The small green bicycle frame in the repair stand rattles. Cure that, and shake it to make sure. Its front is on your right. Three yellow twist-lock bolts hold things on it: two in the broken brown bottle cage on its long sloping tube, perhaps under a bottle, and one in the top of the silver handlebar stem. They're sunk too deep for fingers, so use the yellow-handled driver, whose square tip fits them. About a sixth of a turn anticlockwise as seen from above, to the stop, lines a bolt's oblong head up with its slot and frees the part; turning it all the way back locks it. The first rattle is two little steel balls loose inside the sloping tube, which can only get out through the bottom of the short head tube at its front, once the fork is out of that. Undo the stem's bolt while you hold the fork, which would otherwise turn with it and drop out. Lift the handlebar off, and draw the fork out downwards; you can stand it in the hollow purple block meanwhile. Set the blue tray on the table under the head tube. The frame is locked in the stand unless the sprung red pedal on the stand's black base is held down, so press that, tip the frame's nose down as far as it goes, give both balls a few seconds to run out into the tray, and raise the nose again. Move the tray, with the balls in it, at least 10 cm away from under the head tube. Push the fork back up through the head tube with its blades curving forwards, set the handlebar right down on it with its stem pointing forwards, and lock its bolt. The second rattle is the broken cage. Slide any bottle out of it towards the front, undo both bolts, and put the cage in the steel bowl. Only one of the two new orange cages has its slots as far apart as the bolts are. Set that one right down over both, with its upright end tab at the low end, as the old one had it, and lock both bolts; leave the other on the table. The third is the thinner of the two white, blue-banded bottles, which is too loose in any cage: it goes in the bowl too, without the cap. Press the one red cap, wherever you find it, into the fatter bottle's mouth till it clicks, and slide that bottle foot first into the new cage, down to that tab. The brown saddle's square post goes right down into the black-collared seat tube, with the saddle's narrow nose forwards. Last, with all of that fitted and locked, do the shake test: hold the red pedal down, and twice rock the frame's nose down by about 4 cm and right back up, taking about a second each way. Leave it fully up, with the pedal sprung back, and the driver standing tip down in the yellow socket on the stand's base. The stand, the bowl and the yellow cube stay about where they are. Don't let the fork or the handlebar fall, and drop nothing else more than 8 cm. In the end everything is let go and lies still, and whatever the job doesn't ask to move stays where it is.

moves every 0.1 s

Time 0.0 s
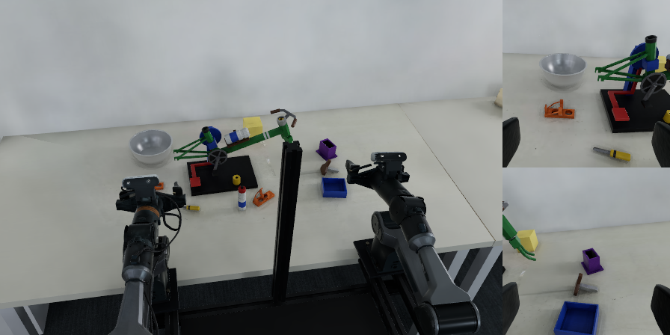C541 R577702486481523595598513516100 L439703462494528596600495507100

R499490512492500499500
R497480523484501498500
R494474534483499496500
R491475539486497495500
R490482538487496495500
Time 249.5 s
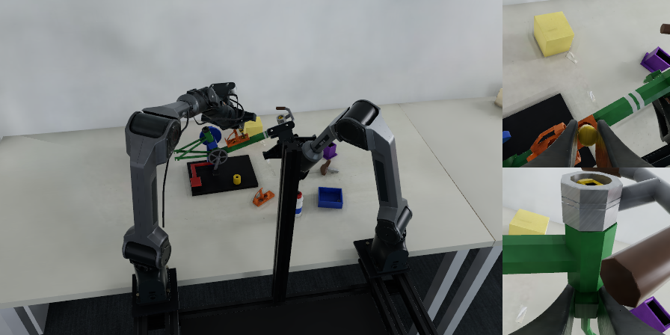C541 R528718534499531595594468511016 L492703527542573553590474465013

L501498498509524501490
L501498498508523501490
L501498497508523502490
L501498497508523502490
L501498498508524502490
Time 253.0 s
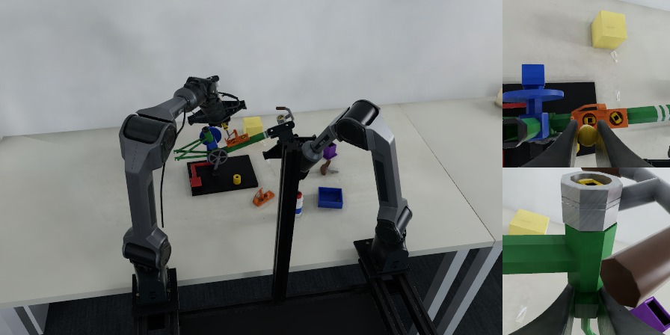C541 R528718534499531595594468511016 L480698523519582554595471510013

L505505506502494498490
L505506504502495498490
L505508503501495499490
L505509503501496499490
L504509502501497499490
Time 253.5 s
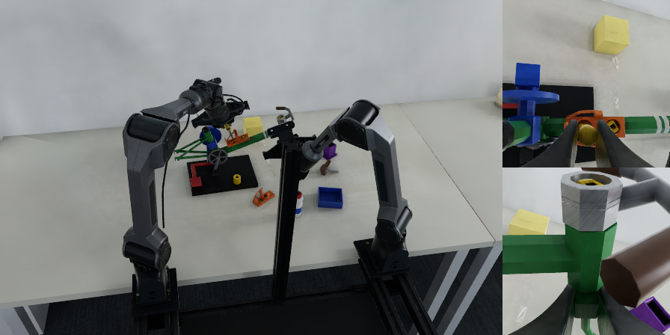C541 R528718534499531595594468511016 L482700525517581556594470516013

L502506502
L501504501
L501503501
L501503500
L501503500
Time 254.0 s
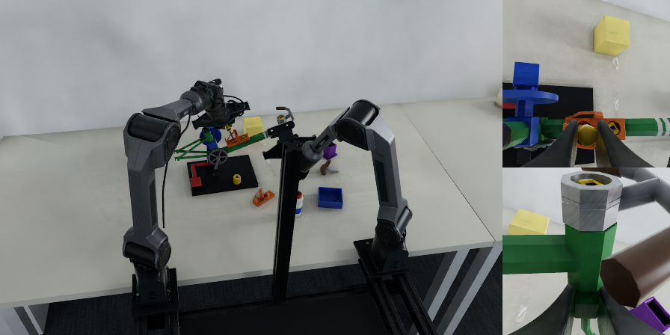C541 R528718534499531595594468511016 L482701525517581557594469517013

L501502500
hold
hold
hold
hold
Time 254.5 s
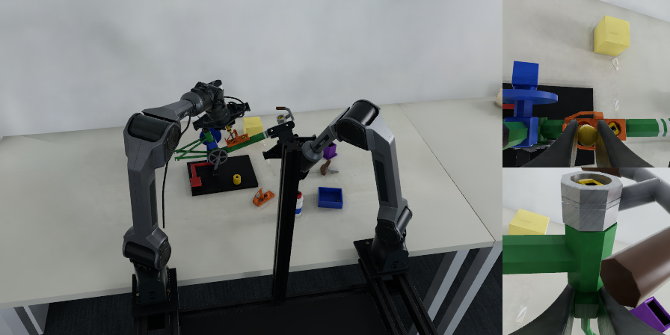C541 R528718534499531595594468511016 L482702525517580557594469516013

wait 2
L501502500
L502504500499500501490
L502505500
L501505500
L500504501
L500504501
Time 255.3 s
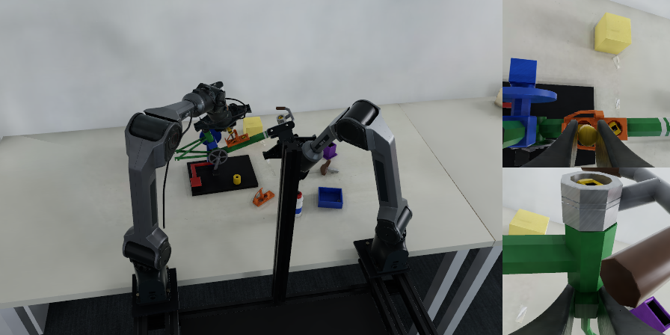C541 R528718534499531595594468511016 L483703525516581557594470517013

L501506501498500500490
L501507501
L501506501
L501504500
hold
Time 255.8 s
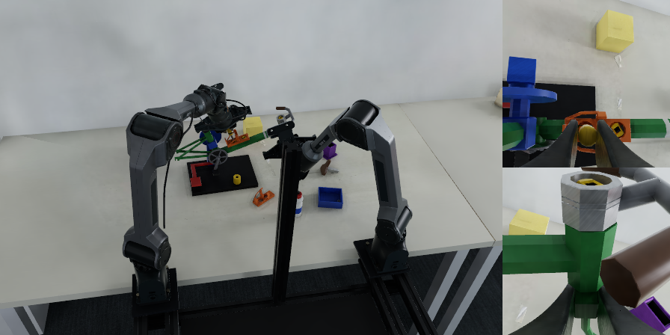C541 R528718534499531595594468511016 L483705525516581556594470517013

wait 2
L500501500503507500490
L499502500506514500490
L500501500508520501490
L500497499508522501490
L500497499508524502490
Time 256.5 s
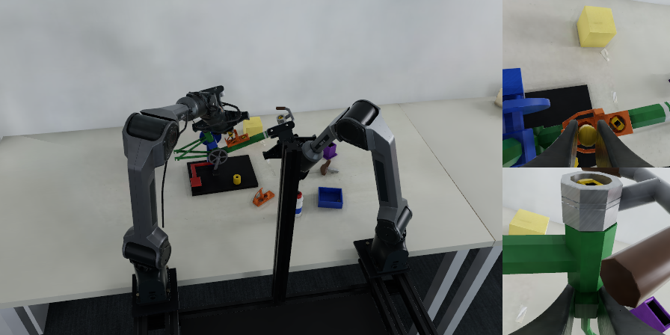C541 R528718534499531595594468511016 L484706526528577557595470493013

L501498499508524502490
L501498498509524502490
L501498498509524502490
L501497498508525502490
L501497498508525502490
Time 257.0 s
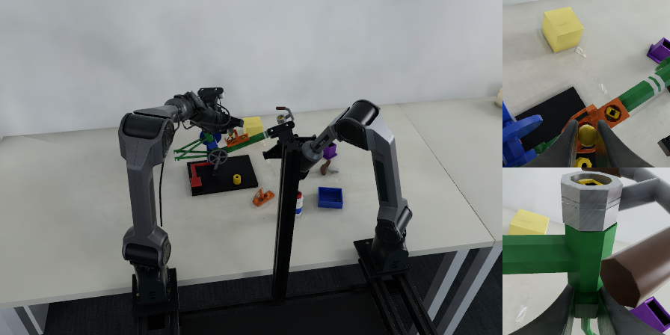C541 R528718534499531595594468511016 L484706525545572553588475459013

L501497498508525501490
L501497498508525501490
L501497498508526502490
L501497499508526502490
L500497499508525502490
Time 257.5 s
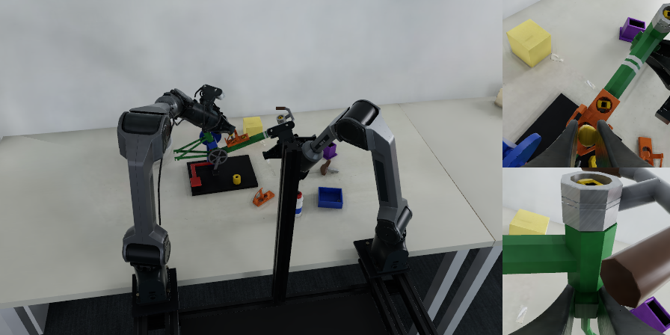C541 R528718534499531595594468511016 L484705525559568543569485429012

L501499499507525501490
L501500499507524500490
L501500499507525501490
L501500499505517500490
L501500499503509500490
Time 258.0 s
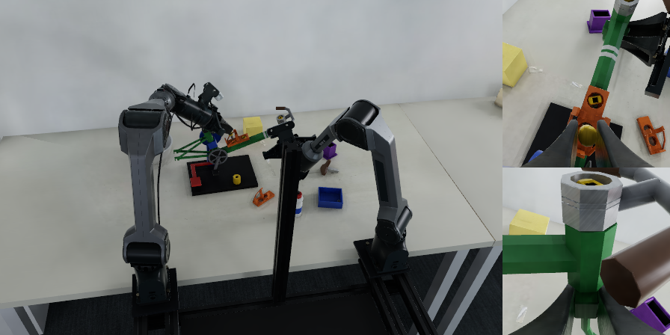C541 R528718534499531595594468511016 L484705525569566530546492412012

L500499499498496499490
L501498500495487498490
L497490499495486498490
L493481498496489498490
L487467498499489501490
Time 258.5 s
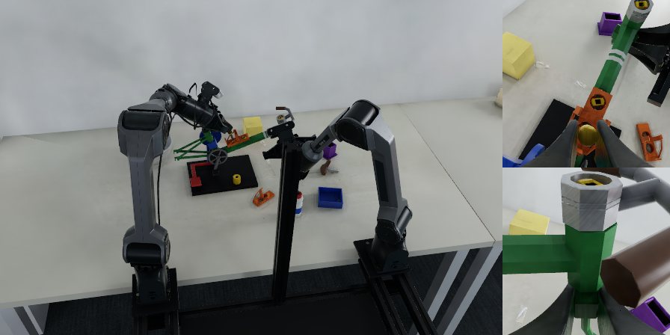C541 R528718534499531595594468511016 L484703525565567535557487419012

L483455497502487504490
L482454496502482507490
L484458494501479508490
L492478490497477508490
L499494487494477507490
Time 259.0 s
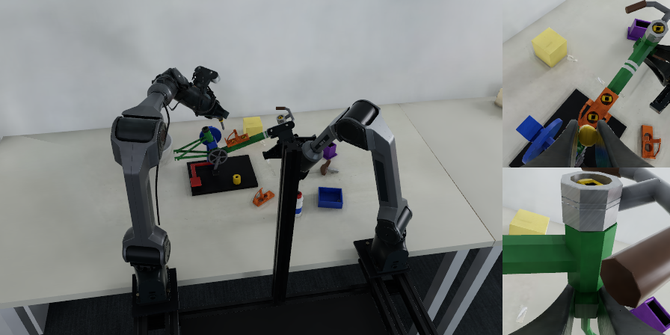C541 R528718534499531595594468511016 L478690522547574548576493436013

L506513485492479506490
L510527484491481506490
L511529486492485505490
L511530487494487505490
L512533489495488505490
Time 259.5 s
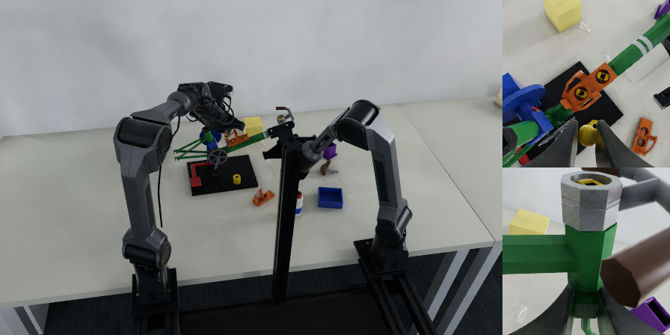C541 R528718534499531595594468511016 L483701515529583547589494455013

L513537489495489505490
L509529492496492504490
L508529495498491504490
L508529497500490503490
L509529497501490503490
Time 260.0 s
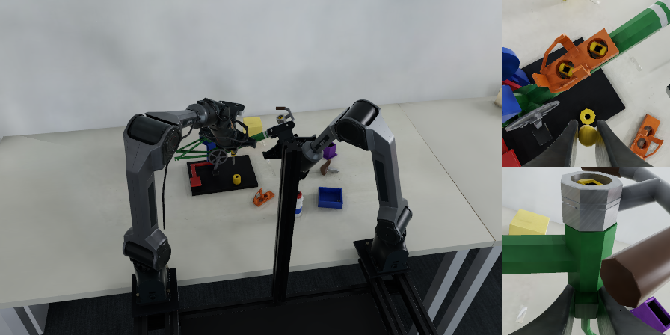C541 R528718534499531595594468511016 L487713512518587546594498466013

L507526498501491502490
L505519499500493502490
L503514502501494500490
L502512504502495500490
L501511505503496499490
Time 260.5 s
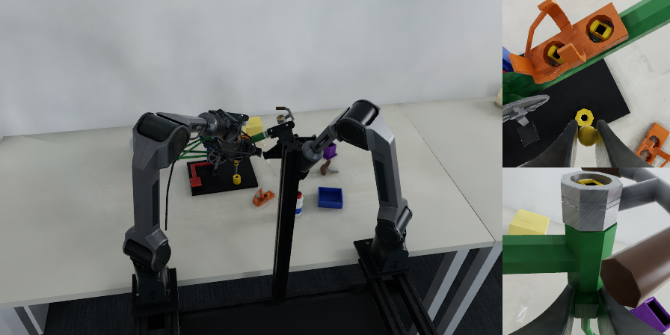C541 R528718534499531595594468511016 L489722512511587548597500477013

L501510505503496499490
L501508504502497499490
L501508504502497499490
L501508504502497500490
L500507503501497500490
